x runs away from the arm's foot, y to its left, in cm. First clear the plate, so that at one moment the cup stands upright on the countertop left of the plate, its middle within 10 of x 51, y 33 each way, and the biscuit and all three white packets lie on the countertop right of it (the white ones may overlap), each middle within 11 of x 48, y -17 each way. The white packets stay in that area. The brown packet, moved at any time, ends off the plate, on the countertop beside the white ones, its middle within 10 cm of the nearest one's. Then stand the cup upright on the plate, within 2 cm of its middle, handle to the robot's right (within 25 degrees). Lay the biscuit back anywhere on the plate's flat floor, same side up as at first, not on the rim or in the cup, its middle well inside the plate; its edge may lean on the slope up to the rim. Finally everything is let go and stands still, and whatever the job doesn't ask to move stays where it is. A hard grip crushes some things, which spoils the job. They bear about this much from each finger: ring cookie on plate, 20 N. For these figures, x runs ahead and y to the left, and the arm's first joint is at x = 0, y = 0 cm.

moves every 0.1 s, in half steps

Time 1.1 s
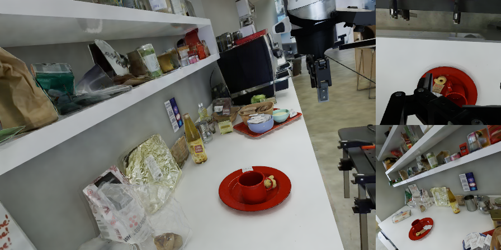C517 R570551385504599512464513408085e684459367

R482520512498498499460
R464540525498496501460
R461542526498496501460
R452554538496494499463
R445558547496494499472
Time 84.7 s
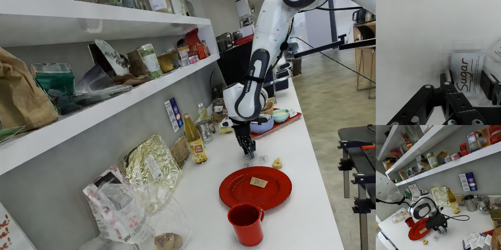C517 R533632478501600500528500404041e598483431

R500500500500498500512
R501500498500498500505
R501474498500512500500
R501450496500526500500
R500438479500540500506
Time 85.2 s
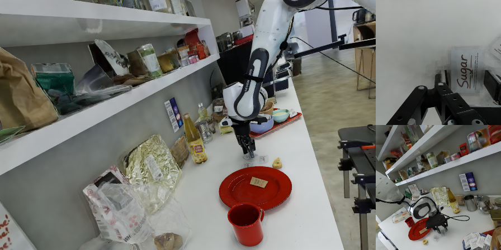C517 R532630478499600500523500403050e598482430

R501432461501550498506
R506446429499554496505
R510462405497556495500
R514474392497556495500
R515482388499558496500
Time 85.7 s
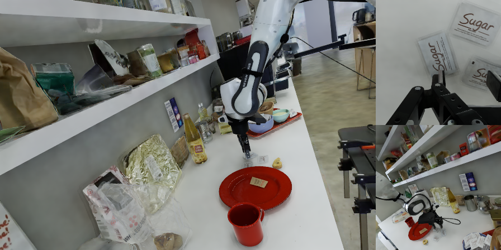C517 R529625467499600500493499400056e596477422

R514484392501558496500
R514484394501558498500
R510484397501558498500
R510484399501558498500
R512484399501558498500
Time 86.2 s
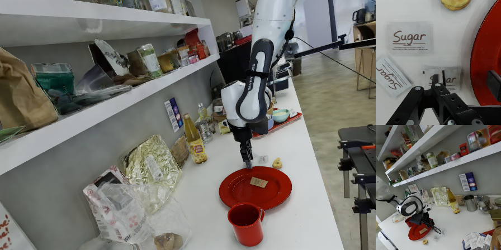C517 R527625450500600499464499407056e594473413

R511484401501556498500
R514484427501542498500
R514484435500538500500
R514484444500536500500
R515484448500536500500
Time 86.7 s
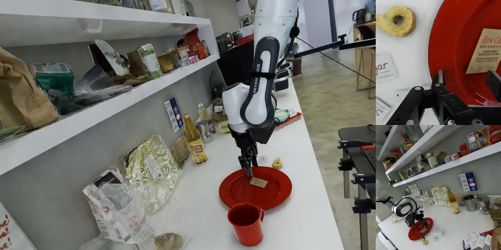C517 R526625436500600500440499420056e592471405

R516484452501530498500
R514486456501526498500
R515486463501524498500
R514486466501520498500
R515486469500518500500
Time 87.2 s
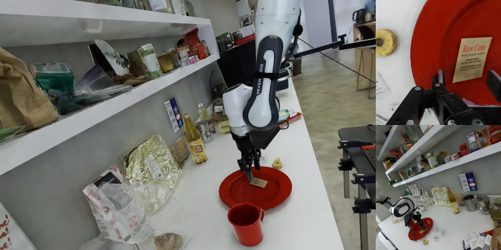C517 R526625430500600500432500427056e591471401

R514486471500518500500
R514486471500518500500
R516486471501518498500
R515486477501514498500
R516486482501510498500
